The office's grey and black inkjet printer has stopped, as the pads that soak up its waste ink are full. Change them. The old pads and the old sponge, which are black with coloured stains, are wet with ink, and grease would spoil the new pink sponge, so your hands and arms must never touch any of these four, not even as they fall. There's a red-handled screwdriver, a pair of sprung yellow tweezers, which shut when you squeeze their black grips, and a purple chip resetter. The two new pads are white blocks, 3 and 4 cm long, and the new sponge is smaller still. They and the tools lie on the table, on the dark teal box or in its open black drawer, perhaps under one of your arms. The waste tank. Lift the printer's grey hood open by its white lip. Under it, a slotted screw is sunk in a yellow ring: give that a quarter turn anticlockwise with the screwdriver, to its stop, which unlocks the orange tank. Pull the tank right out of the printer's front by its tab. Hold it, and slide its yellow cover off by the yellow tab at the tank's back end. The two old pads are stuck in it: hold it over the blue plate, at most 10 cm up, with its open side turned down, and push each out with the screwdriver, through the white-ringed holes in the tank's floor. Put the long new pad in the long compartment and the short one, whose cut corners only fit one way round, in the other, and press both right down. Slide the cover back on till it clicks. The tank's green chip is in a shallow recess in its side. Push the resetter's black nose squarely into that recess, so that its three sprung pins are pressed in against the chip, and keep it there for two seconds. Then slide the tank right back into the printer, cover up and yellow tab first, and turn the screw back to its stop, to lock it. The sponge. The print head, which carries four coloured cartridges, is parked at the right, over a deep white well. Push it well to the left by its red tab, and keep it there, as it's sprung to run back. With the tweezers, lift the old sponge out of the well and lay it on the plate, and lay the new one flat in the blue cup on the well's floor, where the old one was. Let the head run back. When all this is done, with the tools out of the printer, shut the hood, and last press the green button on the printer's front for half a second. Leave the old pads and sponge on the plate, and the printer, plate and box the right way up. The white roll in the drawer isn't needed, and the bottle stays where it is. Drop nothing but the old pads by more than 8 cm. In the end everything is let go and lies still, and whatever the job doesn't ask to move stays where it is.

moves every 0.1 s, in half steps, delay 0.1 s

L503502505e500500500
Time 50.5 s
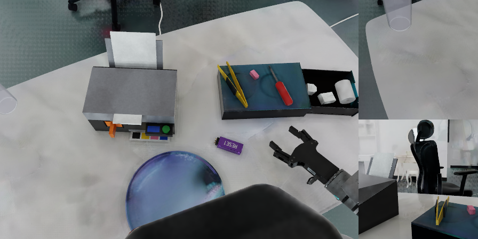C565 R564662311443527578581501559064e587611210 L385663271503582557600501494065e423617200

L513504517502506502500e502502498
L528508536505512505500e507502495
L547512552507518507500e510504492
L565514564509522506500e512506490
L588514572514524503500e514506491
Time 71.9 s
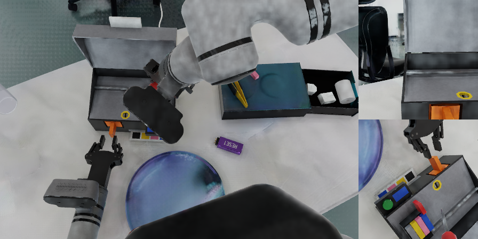C565 R487628328473587541426454549020e557538304 L454668312505529596600500495027e438621187

R478500498504488489490 Le487498504
R471500494505486487490
R474500495505488487490
R474502495505486487490e460514496
R474502497505486485490e458516494
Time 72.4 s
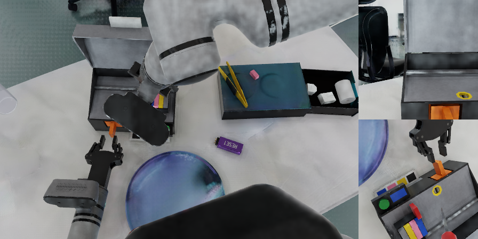C565 R481627328478588542417461539020e548538302 L454668312505529596600500495027e437621188

R474504497505486485490
R477502493503488486490
R476504495503488486490
R474504497505486485490
R474506495505484483490
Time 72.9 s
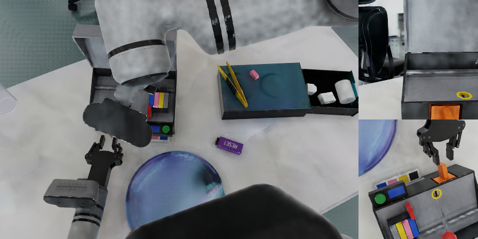C565 R474628328484589543408471527020e538541299 L454668312505529596600500495027e437621188

R483504495503488486490
R482504497503490486490
R482504500505488485490
R478506496503486486490 Le489498504
R482506497503488486490 Le489498506
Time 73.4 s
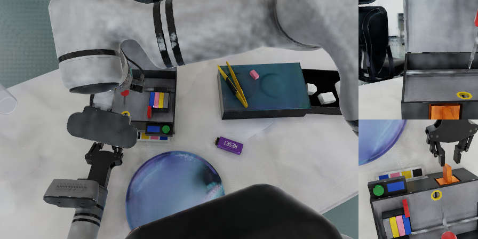C565 R469629328491589545403483514020e528544294 L454668312505529596600500495027e437621188

R486506497503490486490
R487508495502490488490
R488508498502492488490
R490506498502492488490
R491506496502492490490
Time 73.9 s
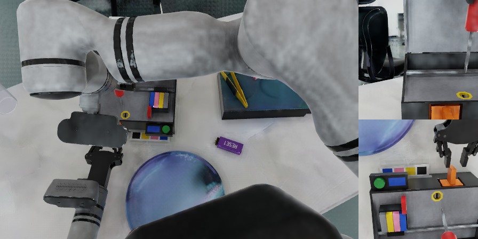C565 R465630328496589546400493505020e520548289 L454668312505529596600500495027e435620188

R494506497502494492490
R498508498
R498508498
R498508500500498498490
R498508500
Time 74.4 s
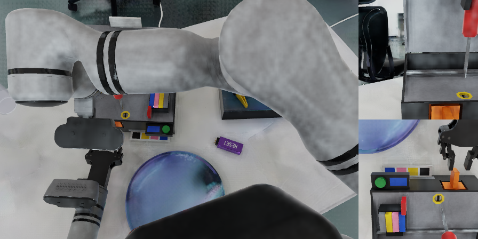C565 R463632328499589546400497502020e516550286 L454668312505529596600500495027e435620188

R500508502500498498490
R500508502
R500508502500498498490
R498508500 Le489498506
R500508502502498498490 Le489498506
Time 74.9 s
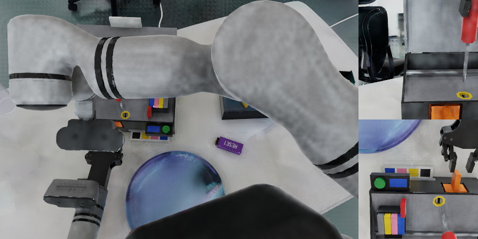C565 R463634327499589546400499500020e515552285 L454668312505529596600500495027e435620188

R500508502
R500508500
R500504498
hold
Re496510497
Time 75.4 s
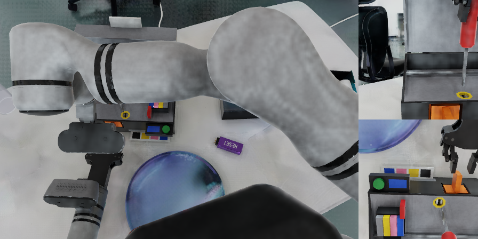C565 R463635327499588547400499500020e515553285 L454668312505529596600500495027e434620189

Re496510497
hold
hold
hold
R500506498
R501512496
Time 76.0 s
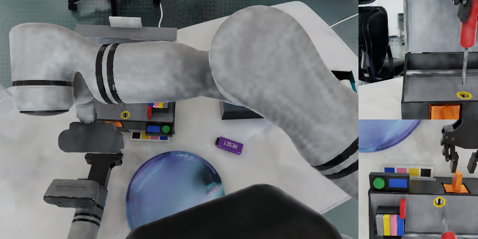C565 R463635328499588547400499500020e515554285 L454668312505529596600500495027e434620189

R501512496
R500512498
R500512498
R501510496
R500510500
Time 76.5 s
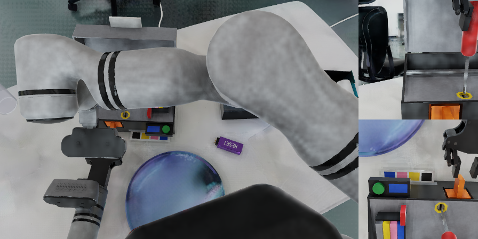C565 R463638326499588547400499500020e515555286 L454668312505529596600500495027e434620189

R500510502
R500510502
R500510502
R500506502
hold
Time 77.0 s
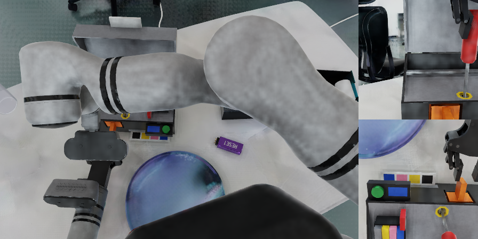C565 R463641326499588547400499499020e515556286 L454668312505529596600500495027e434620189

hold
hold
R499498504500484498490
R501498504500468498490
R503496507500466500490
R503496507500466500490
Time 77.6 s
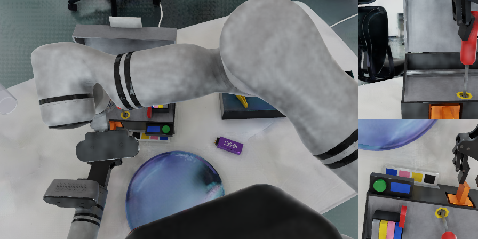C565 R463641326493588546401501484020e519555290 L454668312505529596600500495027e434620189

R503496507500464500490
R503496507500464502490
R503496507500466502490e552502537
R503496507500466502490e549508532
R503498507500466502490
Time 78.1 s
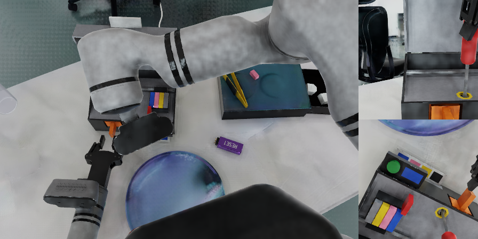C565 R463641326478589541413501451020e531553299 L454668312505529596600500495027e434620189

R501496504500466502490
R501496504500466502490
R501496504500466502490
R501496504500468502490
R501496504500468502490
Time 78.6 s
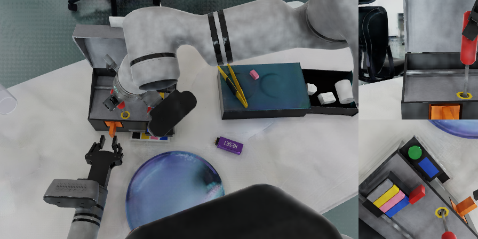C565 R463641326466589531434501425020e542554305 L454668312505529596600500495027e434620189

R501496504500466502490
R501496504500466502490
R501496506498468502490
R501498506498468502490
R499500504498470502490
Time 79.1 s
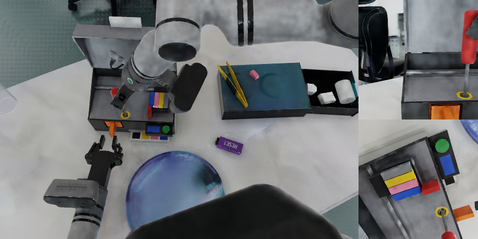C565 R463641327457589518464501407020e550557308 L454668312505529596600500495027e434620189

R500500500498468500490
R500500500498466500490
R502500500498468502490e500532500
R502502500498468502490
R502504500498468500490
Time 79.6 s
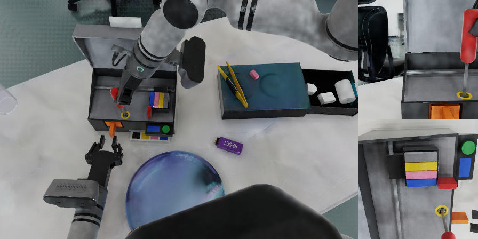C565 R463641327453588502497501400020e551563308 L454668312505529596600500495027e434620189

R498502498502468498490
R497500493507468497490
R499500496504482499490
hold
hold
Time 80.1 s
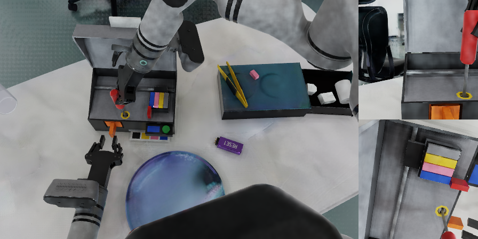C565 R463641326455589494520504402020e547565307 L454668312505529596600500495027e434620189

hold
L500502508
L501504515
L503502517
L505502515
L503502515
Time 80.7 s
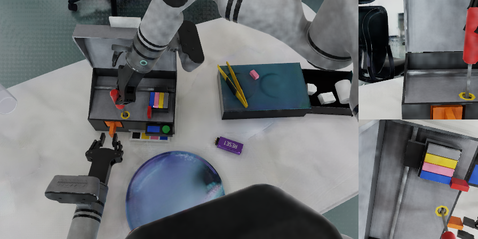C565 R463641326455589494520504402020e547565307 L454669314505529596600500495027e434621191

L504502513
L504502511
L504502511
L504502511
L502502511e491500517
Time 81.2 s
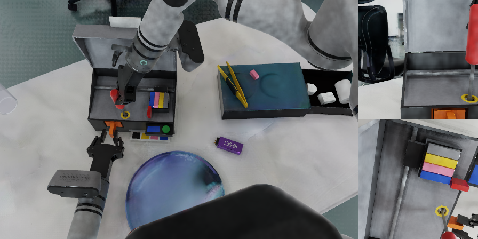C565 R463641326455589494520504402020e547565307 L454670317505529596600500495027e435621194

L502502509e489498516
L500500508
L500502508
L500502508
L502500511
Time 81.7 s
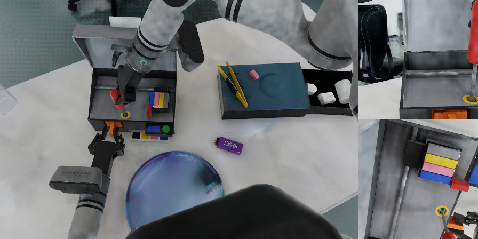C565 R463641326455589494520504402020e547565307 L454671319505529596600500495027e433622197

L502500511
L502500511
L502500511
L503500507e491498513
Le490498508
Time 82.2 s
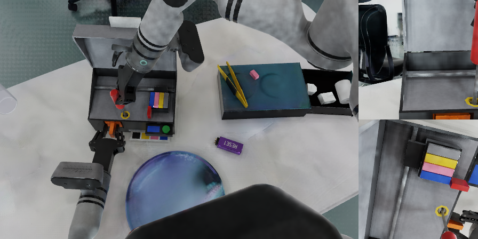C565 R463641326455589494520504402020e547565307 L454671321505529596600500495027e433622199

hold
hold
L500500500500500500473
L500500500500500500473
L500500500500500500484
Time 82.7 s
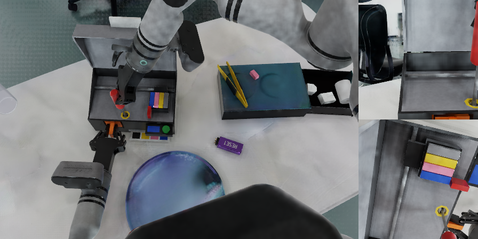C565 R463641326455589494520504402020e547565307 L455671322505529596600500495013e432622200

L496500499500500500491
L496500499500500500491
L496500499500498500491
hold
hold
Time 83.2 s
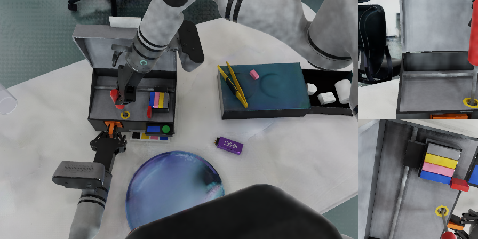C565 R463641326455589494520504402020e547565307 L455671322505529596600500494010e432622200

hold
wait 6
L496500489
L496500477
L496500471
L496500471
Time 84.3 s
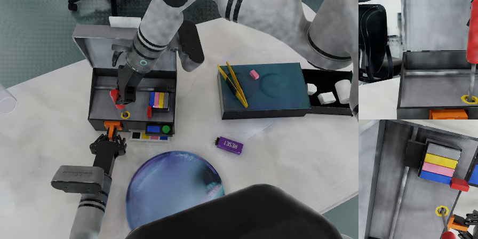C565 R463641326455589494520504402020e547565307 L455671319505529596600499495010e432621198

L495500475
L495500473
L496500471
L496500471
L496500471
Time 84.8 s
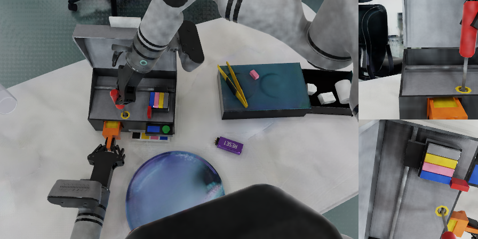C565 R463641326455589494520504402020e547565307 L454671312505529596600499495010e430619192

L495500475
L495500475
L496500471
L496500469
L496500471
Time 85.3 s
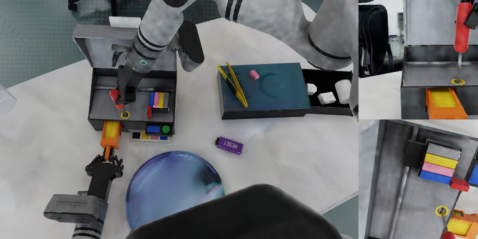C565 R463641326455589494520504402020e547565307 L454671305505529596600499495010e429617188

L497500475
L497500475
L496500471
L496500469
L496500471
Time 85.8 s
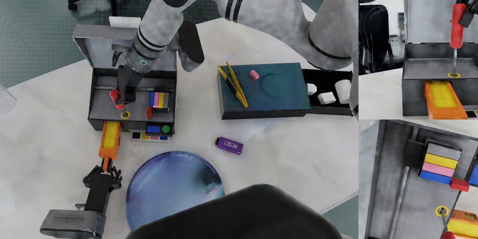C565 R463641326455589494520504402020e547565307 L454671298505529596600500495010e427615183

L499498475
L503496476
L507496473
L508498471
L505496473
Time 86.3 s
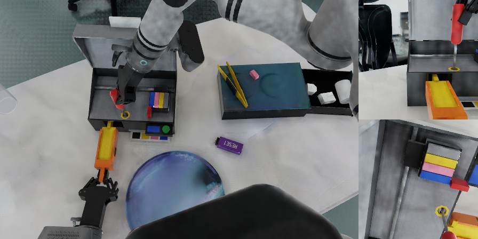C565 R463641326455589494520504402020e547565307 L452671290503529596600500497010e426612180

L508496481
L507486477504508503491
L507474467504514503491
L511456465503524505491
L520444469505532507491e441440490
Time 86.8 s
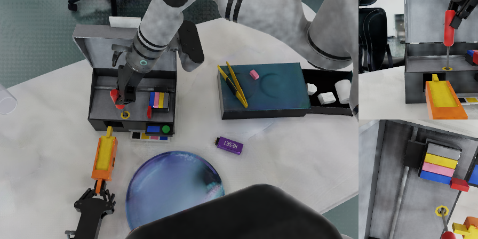C565 R463641326455589494520504402020e547565307 L452668283509528596600501491010e421606177

L529442475504538511491e443440499
L537450477502540513491
L541450475502538511491
L544452472502538511491
L545452470502540509491
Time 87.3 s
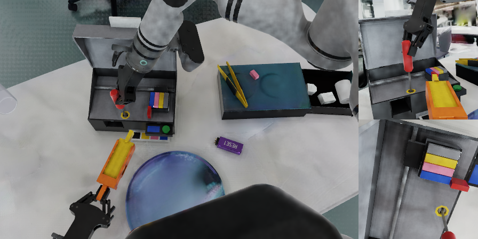C565 R463641326455589494520504402020e547565307 L460654277536527589592508461010e407592178

L543454468503540507491e462440525
L526472481503524507491e482466509
L510494492501508504491
L505502497
L507500497
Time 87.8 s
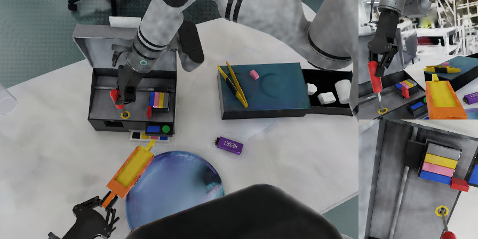C565 R463641326455589494520504402020e547565307 L465647272551528581582512444010e401582182

L507500497
L507498497
L507498497
L507498497
L507498497
L507498497
L504498499
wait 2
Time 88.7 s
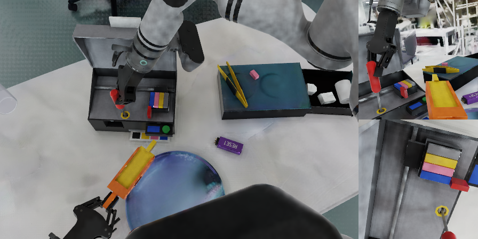C565 R463641326455589494520504402020e548565307 L466647272552528581582512443010e400582182

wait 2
R501500504496514501490
R500500508492530500490
R501488504496518501490
R502478502
R502456502
R500438502
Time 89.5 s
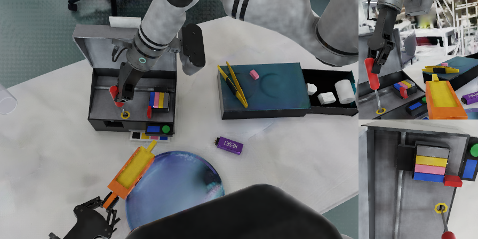C565 R463638327453588496508500400020e549563308 L466647272552528581582512443010e400582183

R499416504
R501404504
R501440506
R499482504e494498499
hold
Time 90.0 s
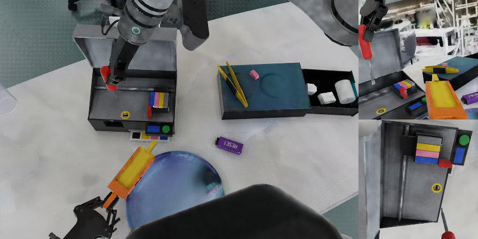C565 R463620327453588496508500400020e549554307 L466647272552528581582512443010e400582183

R502504500
hold
R504504501498504500490e500502500
R511512498492508498490e506510503
R519524498484514499490e513522505
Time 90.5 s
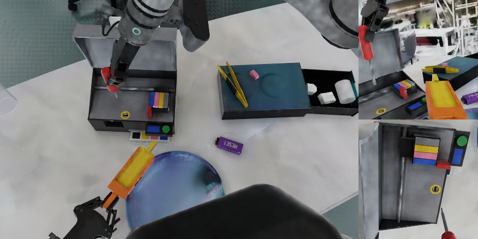C565 R464621327453588496506499400020e549556307 L466647272552528581582512443010e400582183

R530538494474524499490e523534509
R539548489465532499490e533544508
R546554484462536499490e541554508
R553558480456540497490e548562503
R560560477449546498490e555568499
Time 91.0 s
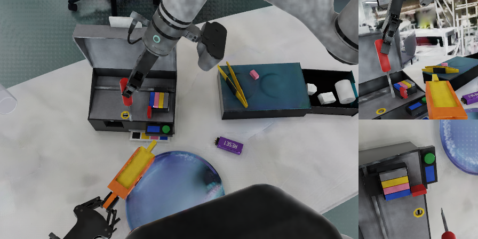C565 R472631324450585484480470407020e557566309 L466647272552528581582512443010e400582183

R564560476444550497490e563574492
R568560475442554497490e567578482
R570558473438560496490e575580472
R577554472436560496490e577580460
R579550473436562496490e577578450
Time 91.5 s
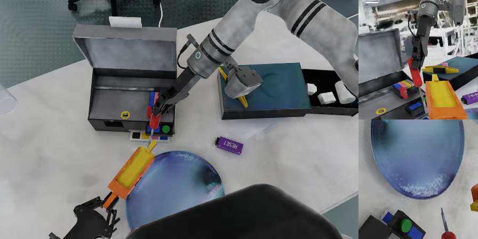C565 R488645318439573469442432455020e573585304 L466647272552528581582512443010e400582183

R581548471434564495490e577574438
R585544472434564495490e575568427
R587542472436564496490e571560418
R589538473435564498490e564554411
R591536471437562498490e557546407
